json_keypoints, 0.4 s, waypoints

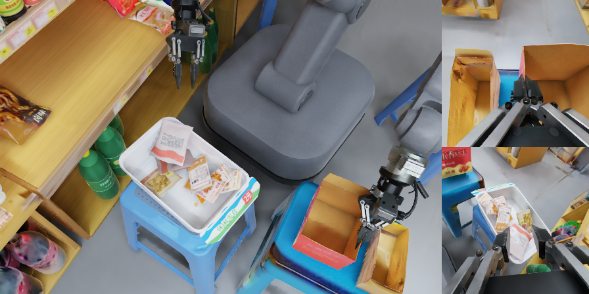R 363 -54 231, 58 48 -66, 80 -46 38, 36. L 388 488 109, 73 16 -67, 22 -98 0, 2. Camera 762 372 960, -38 -30 -88, -64 77 2
{"right": {"points": [293.4, -111.3, 310.2, 340.8, -41.4, 220.5, 385.5, -66.9, 241.5]}, "left": {"points": [301.1, 468.8, 189.7, 390.5, 477.5, 109.4, 385.7, 498.9, 109.4]}}

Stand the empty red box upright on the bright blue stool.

{"right": {"points": [284.8, -152.2, 291.1, 339.8, -85.5, 203.3, 381.1, -117.6, 222.4]}, "left": {"points": [301.0, 469.0, 171.1, 389.9, 478.7, 90.4, 385.6, 498.2, 90.5]}}
